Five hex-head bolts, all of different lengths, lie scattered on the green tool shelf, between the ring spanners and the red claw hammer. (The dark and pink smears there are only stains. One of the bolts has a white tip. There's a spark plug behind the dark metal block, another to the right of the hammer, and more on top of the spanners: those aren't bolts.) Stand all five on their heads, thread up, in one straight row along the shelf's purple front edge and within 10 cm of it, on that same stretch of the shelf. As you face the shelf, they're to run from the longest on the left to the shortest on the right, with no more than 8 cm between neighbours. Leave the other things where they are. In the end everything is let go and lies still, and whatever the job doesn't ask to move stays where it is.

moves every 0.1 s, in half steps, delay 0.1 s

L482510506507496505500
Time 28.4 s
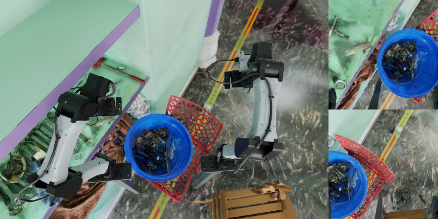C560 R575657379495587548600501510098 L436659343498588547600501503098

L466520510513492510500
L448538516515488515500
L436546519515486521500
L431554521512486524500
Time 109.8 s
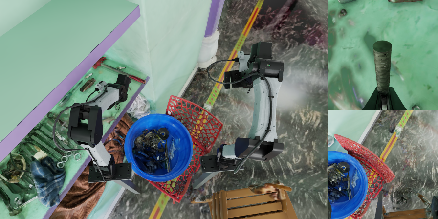C560 R575657379495588548600501509098 L416710381434568532558519579009

L505504466538506535492
L505510467531504534492
L502508475524502531492
L500504478519502527492
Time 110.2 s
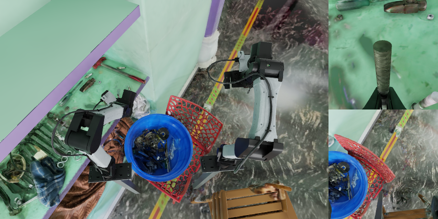C560 R575657379495588548600501509098 L419717376429552549560507580009

L501504483515500526492
L501508483510500523492
L497502486505500519492
L498500488502500516492
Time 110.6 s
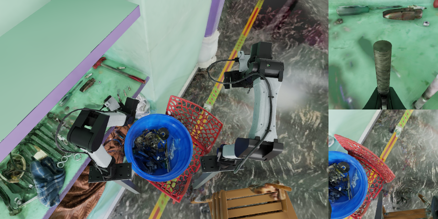C560 R575657379495588548600501509098 L420720374427541554561503579009

L501500492503500514492
L503504493503500514492
L501504492503500514492
L499504493501498513492
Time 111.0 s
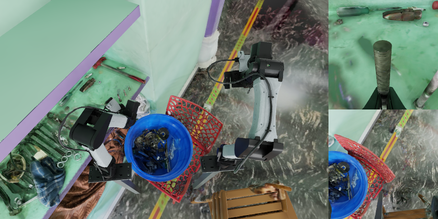C560 R575657379495588548600501509098 L420722374426538556561503579009

L497502492500498511492
L498498495500498506492
L498498495
L498498495
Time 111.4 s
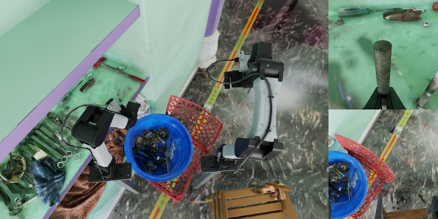C560 R575657379495588548600501509098 L420723374425536556561503579009

L498498495
L498498495
L498498495
L498498495
L498498495
L498498495
L498498495
L498498495
L500498496
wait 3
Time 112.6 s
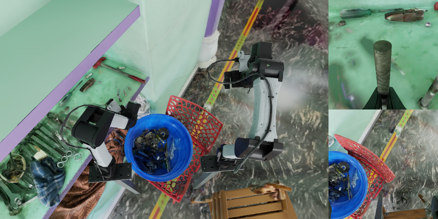C560 R575657379495588548600501509098 L420723373425535555560505580009

hold
L500498500502500501530
L499498502502500501530
L499500502500500500520
hold
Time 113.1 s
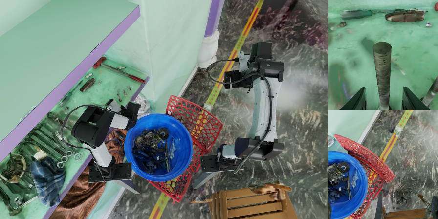C560 R575657379495588548600501509098 L420723373424535555560505580037

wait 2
L511480509508500497500
L519460517515500495500
L536448508520500489500
L547438502525498482500
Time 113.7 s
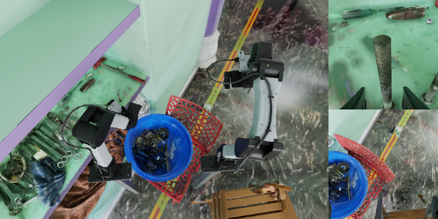C560 R575657379495588548600501509098 L421723371424535555561510579038

L553430498529498482500
L553426498534496481500
L548422500531496487500
L544418503528494490500
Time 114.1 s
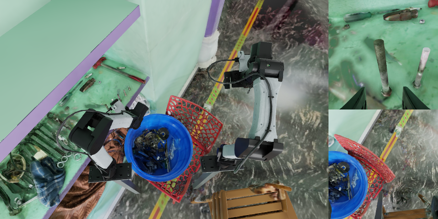C560 R575657379495588548600501509098 L428716367425536555563512577038

L536432506526494489500
L530450510528494485500
L522468509523494486500
L515478511518496488500
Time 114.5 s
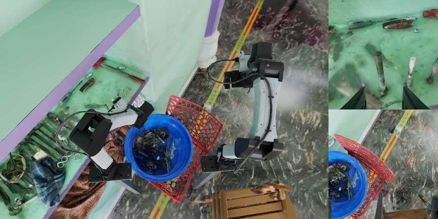C560 R575657379495588548600501509098 L432709366424534556562510578038

L513484512515496489500
L511486511512498492500
L511488511511498494500
L510488513509500493500
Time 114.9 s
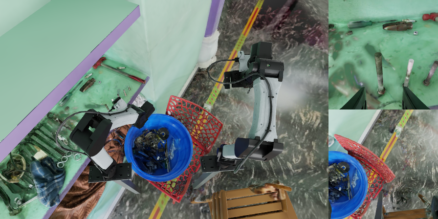C560 R575657379495588548600501509098 L433708366424534556561505579038

L508488512509500495500
L509486510508500497500
L507486509508500497500
L509486510509500495500
L507488509507500494500
L507488509507500494500
L507488509507500494500
L507488509507500494500
L507488509507500494500
L507488509506500496500
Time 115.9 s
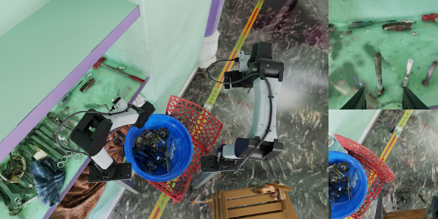C560 R575657379495588548600501509098 L433708366424533556561505579038

L506488507506500496500
L504492506
L503492503
L503492503
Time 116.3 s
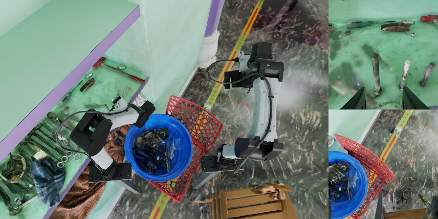C560 R575657379495588548600501509098 L434708367425533557561503579038

L503492503
L503492503
L503492503
L503492503
L503492503
L502494501
L500496500
hold
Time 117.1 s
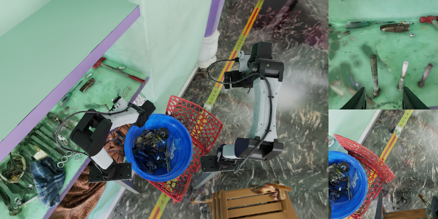C560 R575657379495588548600501509098 L434707367425533557561502579038

hold
hold
hold
hold
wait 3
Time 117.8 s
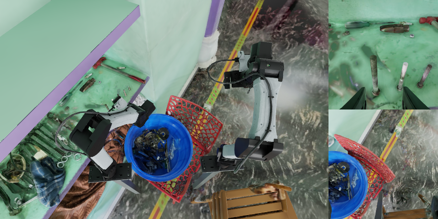C560 R575657379495588548600501509098 L434707367425533557561501579038

hold
hold
hold
hold
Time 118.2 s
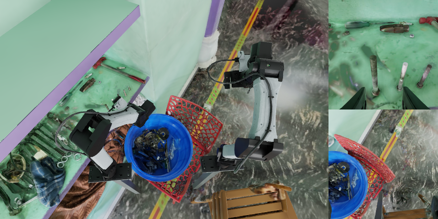C560 R575657379495588548600501509098 L434707367425533557561501579038

done
